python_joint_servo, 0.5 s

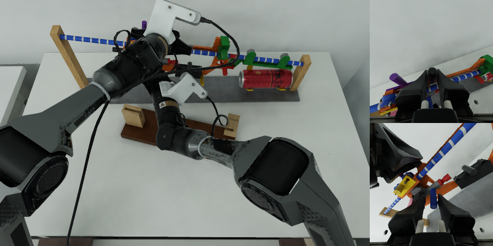R joints 50 130 -85 56 -47 17, 473 81 146, 96 24 -14, 2 -57 -82, 28. L joints -32 115 -97 43 24 -43, 533 47 220, 85 -16 -50, -27 -95 -17, 18. Camera -4 -7 705, 50 2 -87, 1 -100 -1
right.servo_j([0.879, 2.271, -1.475, 0.971, -0.814, 0.294])
right.gripper.move(0.028)
left.servo_j([-0.565, 2.009, -1.689, 0.758, 0.418, -0.756])
left.gripper.move(0.018)

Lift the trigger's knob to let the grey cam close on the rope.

right.servo_j([0.895, 2.244, -1.397, 0.962, -0.853, 0.326])
left.gripper.move(0.000)
